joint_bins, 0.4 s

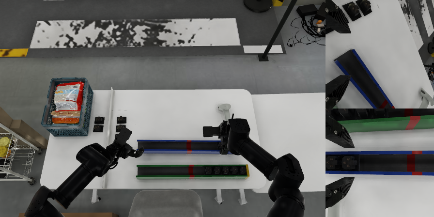R joints -55 -41 77 -72 10 33 63, 484 -302 66, 0 0 -100, 100 -5 0, 72. L joints -33 44 -54 -92 48 40 1, 512 148 83, 49 -38 -79, -61 -79 0, 94. Camera 70 6 1362, 45 0 -90, -4 -100 -1

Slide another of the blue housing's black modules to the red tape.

128 128 128 128 128 128 128 196 101 117 97 148 91 111 69 255
